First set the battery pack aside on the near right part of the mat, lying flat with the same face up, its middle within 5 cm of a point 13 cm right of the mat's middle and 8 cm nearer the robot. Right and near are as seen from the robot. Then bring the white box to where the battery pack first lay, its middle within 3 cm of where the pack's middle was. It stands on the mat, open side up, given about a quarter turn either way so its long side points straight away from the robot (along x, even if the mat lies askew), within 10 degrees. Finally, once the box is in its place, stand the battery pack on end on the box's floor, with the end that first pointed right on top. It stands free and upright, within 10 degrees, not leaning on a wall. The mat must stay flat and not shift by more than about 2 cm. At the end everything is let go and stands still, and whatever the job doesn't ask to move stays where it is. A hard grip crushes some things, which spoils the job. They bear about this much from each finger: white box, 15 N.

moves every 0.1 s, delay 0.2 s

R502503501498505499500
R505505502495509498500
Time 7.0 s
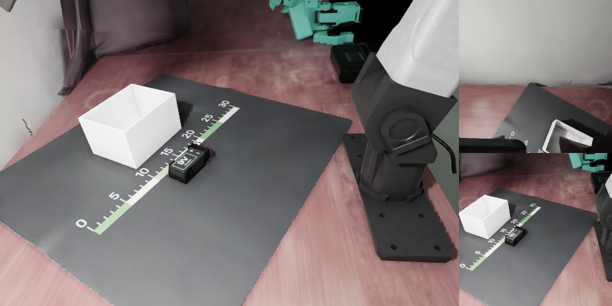C539 R454512329427568506508500600073

R513515504488523495500
R521524506482536492500
R530533506477545488500
R536541506474550485500
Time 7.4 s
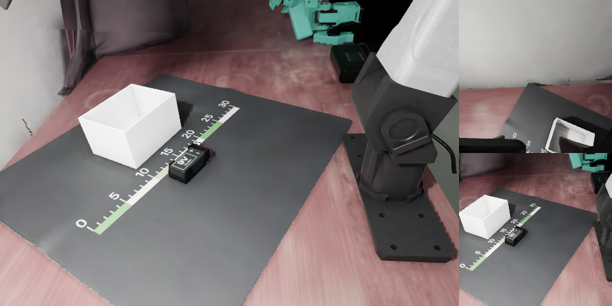C539 R455513330427568510519506598073

R537543505474550484492
R537542504474550484492
R535542503475549484493
R533543504475548484500
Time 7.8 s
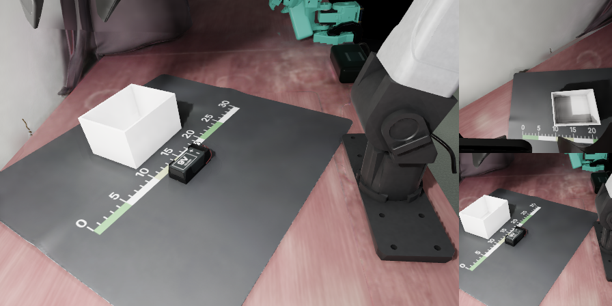C539 R462520332441578521559524577064

R532546504475548483492
R531545503475547483500
R529544501475547484495
R527543498474546485500
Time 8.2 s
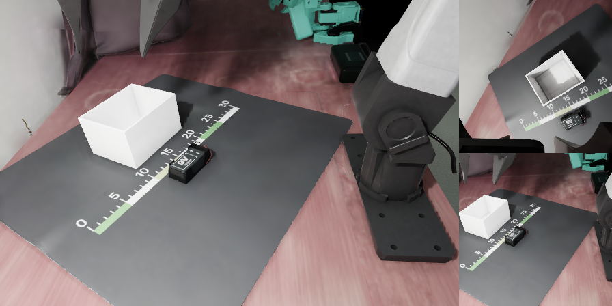C539 R470530334460588524588530537058

R526543497474545485500
R524542496474544485500
R523540496477539485500
R522537496479535486500
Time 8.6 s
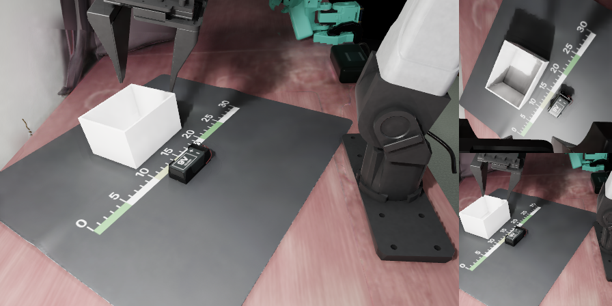C539 R477541336479596516597523488052

R520531495483528488500
R518526495486522489500
R514518494490514491500
R512514494493509493500
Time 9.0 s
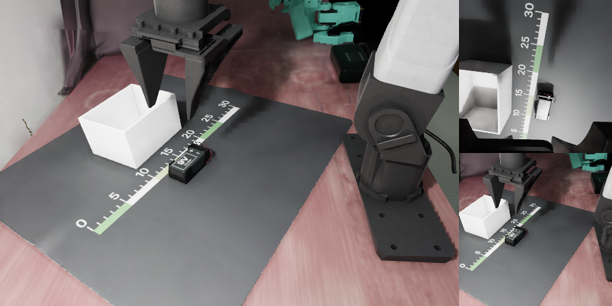C539 R482550337492600505589510456052

R510510493494505494500
R511509493495504494500
R510509494496503495500
R510509494496502495500
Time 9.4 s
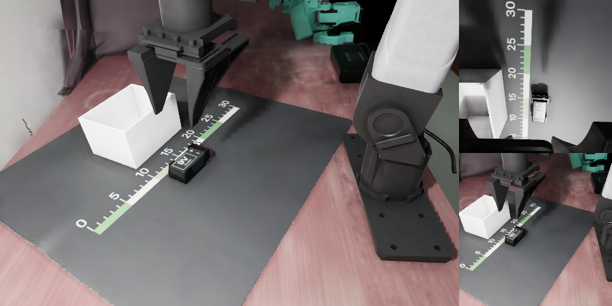C539 R483553336495600500585505447052

R510508495497502495500
R506505497498501496500
R503502499
hold
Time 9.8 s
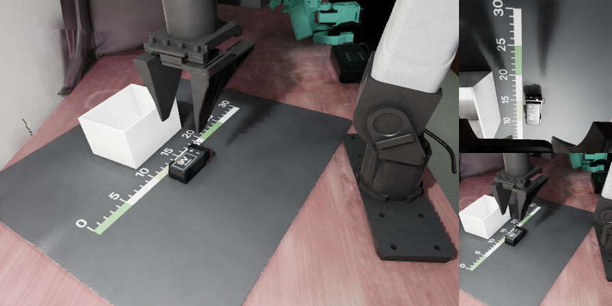C539 R485554335498600497584500445052

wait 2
R496506502500500502500
R493513503501500503500
R492531503
R490544504501500503500
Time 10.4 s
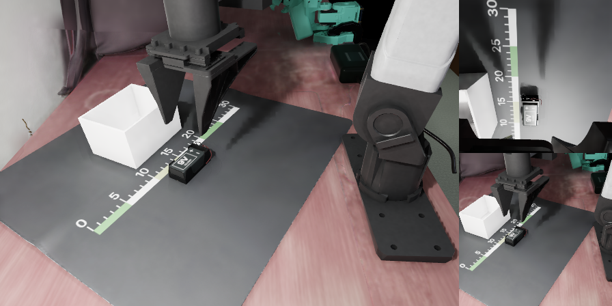C539 R486556335500600496583498444052

R491540504
R490527504501500504500
R500500500500500500500
R500500500
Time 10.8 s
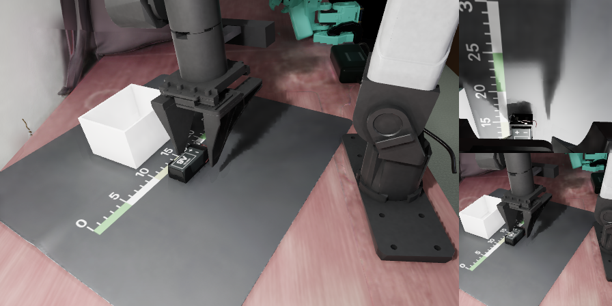C539 R488567334503600494583494444052

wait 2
R496499501501499501500
R492499503502499503500
R489501504502499505500
R487503506503499506500
R488507505503499505500
R491510503502499503500
R494510502
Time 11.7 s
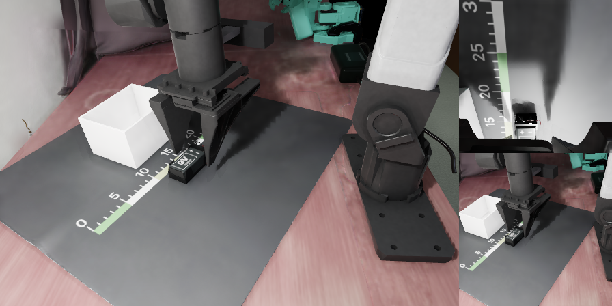C539 R487567335502600495582496444052

R495508502
R495504502
R494502502
R494501502
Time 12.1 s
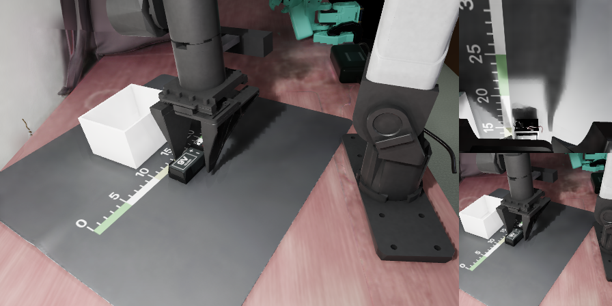C539 R486570335501600495582496444052

R495500502
R495500502
R496500502
R497501501501499501460
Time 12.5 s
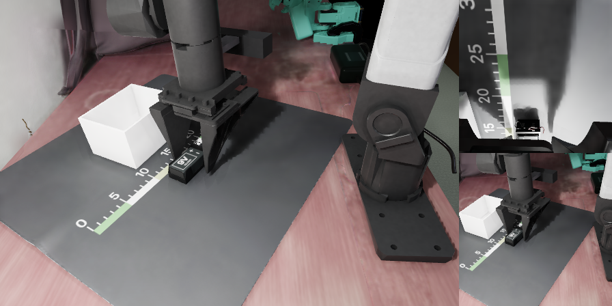C539 R486570335501600495582497444052

R499501501500499500460
R500500500500499500460
R501500500500499499475
R501500500500500499475
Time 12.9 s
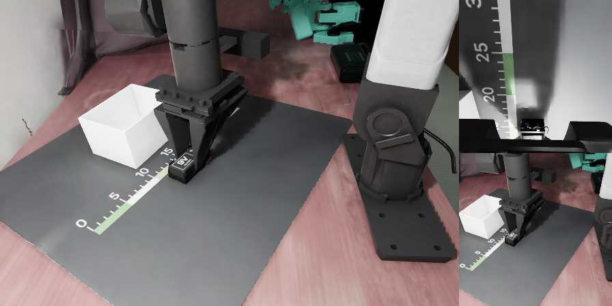C539 R484570336499600496583499444026

R501500500500500499475
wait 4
R503494498499497499490
R505488498499494498490
R508477502499477499490
R509468507500461501490
R512471517500449503490
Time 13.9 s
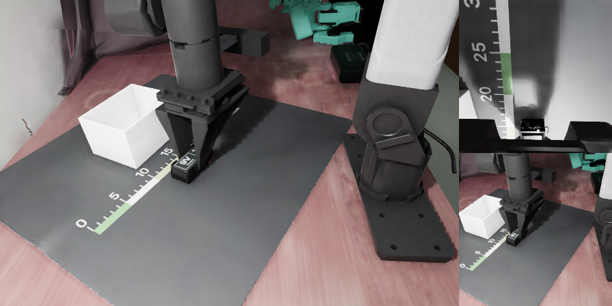C539 R485570335500600495583497445026

R518478524500444502490
R524488528500443500490
R525494529500443500490
R523495530500444501490
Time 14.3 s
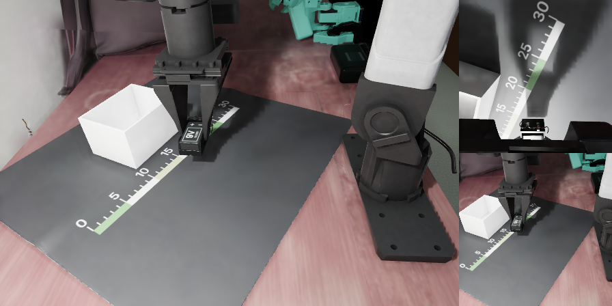C539 R487562341501600495599498488026

R521495532501445502490
R519494534501446502490
R518494535501446502490
R518495536501446502490
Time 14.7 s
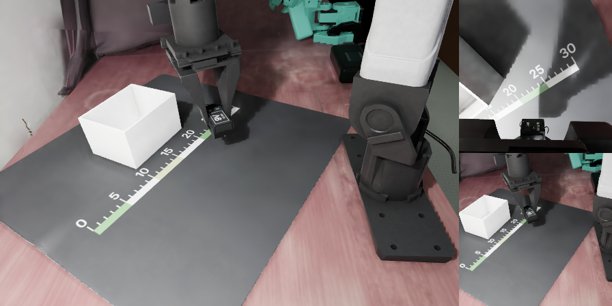C539 R492561349504600495595498532026

R517495536501446502490
R515496538503447503490
R511497540504448504490
R508503537505454504490
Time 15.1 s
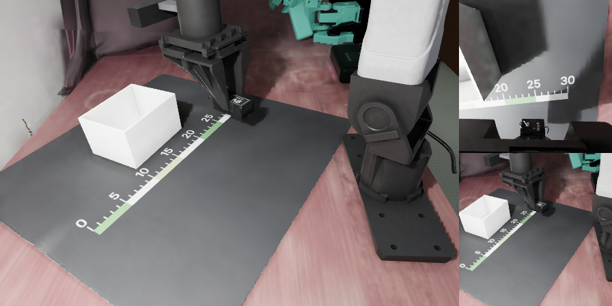C539 R497561359505600496563500578026

R504510534505459505490
R504518522503469503490
R507526509501476500490
R506522503500485499490
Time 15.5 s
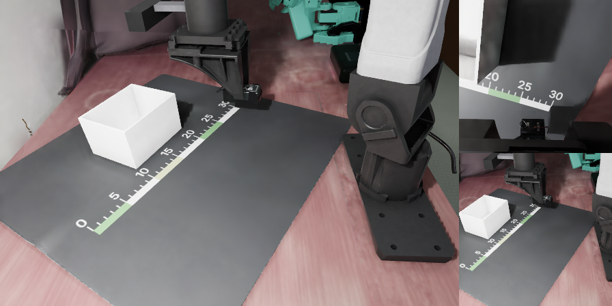C539 R499562367503600499529500596026

R503514503501491500490
R498505507502496502490
R497502508503498503490
R498501506503499502490
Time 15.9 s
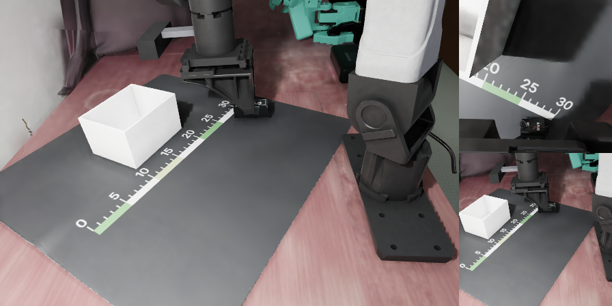C539 R502569367506600497510502599026

R499501505502500502490
R499501504
R500501504
R500500503
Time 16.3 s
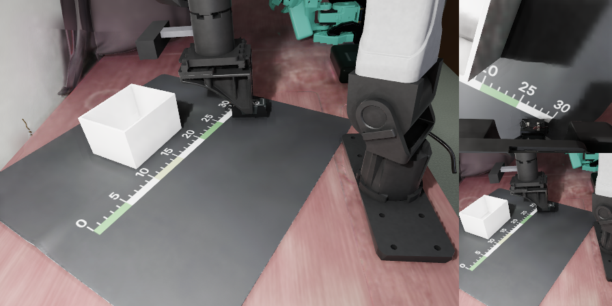C539 R501569368505600498509501600026

hold
hold
hold
hold
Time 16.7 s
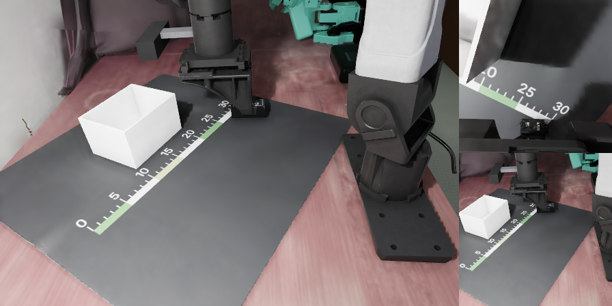C539 R501569368504600499509500600026

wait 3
R500499500501500500525
R500498500501500500525
R501492498500501500524
R502486496499502499505
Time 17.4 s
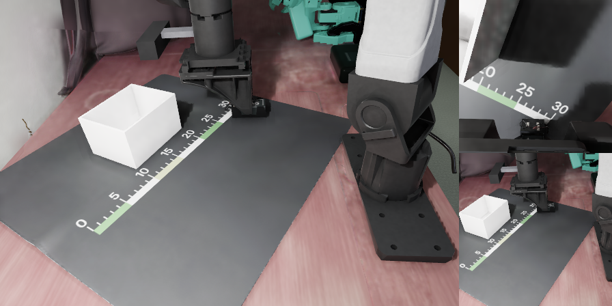C539 R501569368504600500509500600036

R501471493498516498500
R500458491498530498500
R492454490499545498500
R488458486499554498500
